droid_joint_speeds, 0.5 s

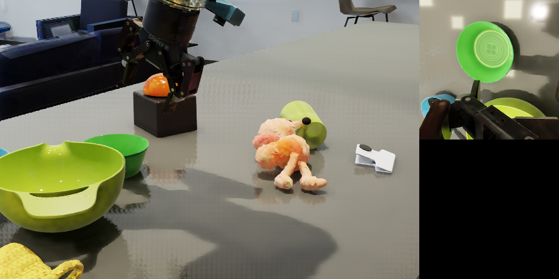R joints 12 6 -11 -128 6 157 -93, 633 14 149, 37 0 -93, -93 1 -37, 86. Camera 64 627 374, 56 -76 -33, -81 -59 0

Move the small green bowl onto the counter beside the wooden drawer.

done
